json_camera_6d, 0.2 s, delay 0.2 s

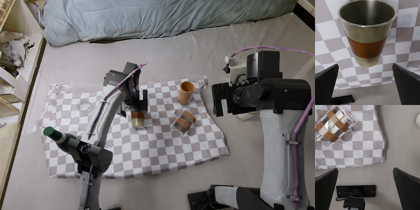R 245 13 564, -6 1 100, 99 -14 6, 87. L -104 41 736, 8 36 93, 100 -8 -6, 87. Camera 755, 0 -49 -87
{"right": {"position": [0.245, 0.013, 0.564], "rotation": [-0.144, -0.990, 0.001, 0.988, -0.144, 0.057], "gripper": 0.087}, "left": {"position": [-0.104, 0.041, 0.736], "rotation": [-0.050, -0.931, 0.362, 0.996, -0.075, -0.056], "gripper": 0.087}}

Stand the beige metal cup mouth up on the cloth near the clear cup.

{"right": {"position": [0.245, 0.013, 0.564], "rotation": [-0.144, -0.990, 0.000, 0.988, -0.144, 0.057], "gripper": 0.087}, "left": {"position": [-0.100, 0.050, 0.760], "rotation": [-0.040, -0.931, 0.362, 0.996, -0.064, -0.054], "gripper": 0.087}}
